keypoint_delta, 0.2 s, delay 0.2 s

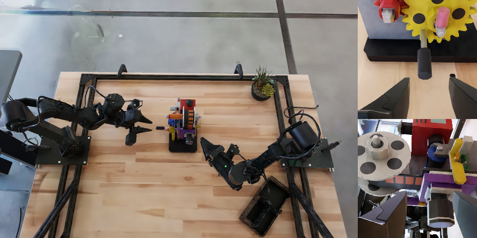R 87 888 302, -60 1 80, 7 100 4, 35. L -125 957 396, 87 50 -2, -2 0 -100, 29. Camera 1030, 0 91 41, 100 0 0

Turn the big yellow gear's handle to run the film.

R503511497486503490511506507 L500500500500500496500500505
